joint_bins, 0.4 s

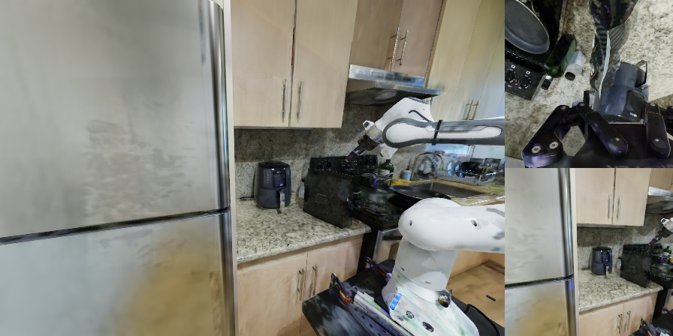R joints 8 -70 -23 -158 -22 132 -23, 367 -111 402, 66 -3 -75, -25 93 -26, 62. Camera -164 650 534, 91 -36 -22, -37 -93 0

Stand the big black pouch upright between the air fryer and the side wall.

129 128 127 128 126 128 129 180
